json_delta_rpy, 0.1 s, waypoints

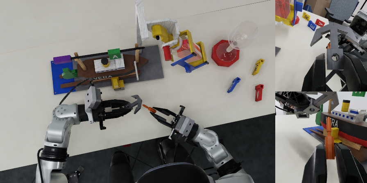R 218 -28 101, 61 78 8, 78 -62 8, 9. L 241 53 139, -6 -100 -7, -91 2 40, 18. Camera 142 39 844, 19 -4 -98, -19 -98 0

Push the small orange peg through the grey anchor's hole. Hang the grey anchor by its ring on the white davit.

{"right": {"position": {"x": -2.2, "y": 6.8, "z": 3.2}, "rotation": {"roll": 1.0, "pitch": 0.0, "yaw": 0.7}, "grip": 0.00}, "left": {"position": {"x": 1.2, "y": -17.5, "z": 5.4}, "rotation": {"roll": -1.7, "pitch": -0.2, "yaw": -3.1}, "grip": 0.00}}
